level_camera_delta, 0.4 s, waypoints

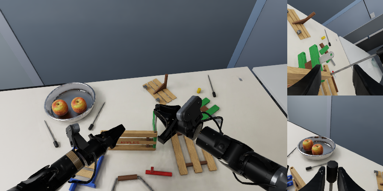R 46 457 333, -74 17 65, 66 0 75, 14. L -84 519 299, 65 14 75, 51 -81 -29, 42. Camera 746, 0 76 65, 100 0 0

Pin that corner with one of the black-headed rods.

R499520500500500500486 L500500500500500500500
